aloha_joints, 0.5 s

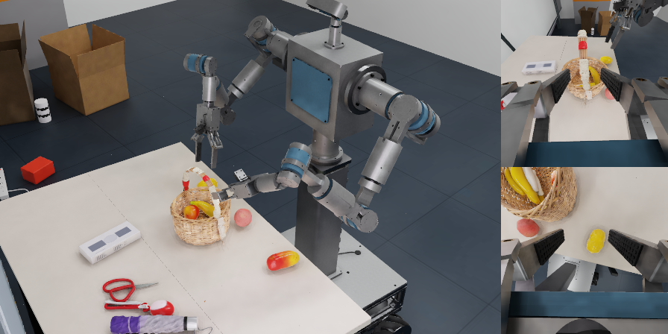R joints 141 -88 -99 -104 27 137 18, 406 -183 139, 22 19 -96, 20 -97 -15, 76. L joints -128 -82 106 -100 -68 96 39, 510 115 242, 7 -81 -58, -100 -10 1, 55. Camera 1204 1305 1275, -46 -69 -56, -83 56 0
[-2.233, -1.426, 1.857, -1.752, -1.190, 1.681, 0.673, 0.59, 2.455, -1.539, -1.725, -1.819, 0.469, 2.396, 0.306, 0.81]

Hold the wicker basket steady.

[-2.194, -1.484, 1.920, -1.738, -1.109, 1.608, 0.683, 0.60, 2.522, -1.611, -1.798, -1.731, 0.463, 2.306, 0.280, 0.57]
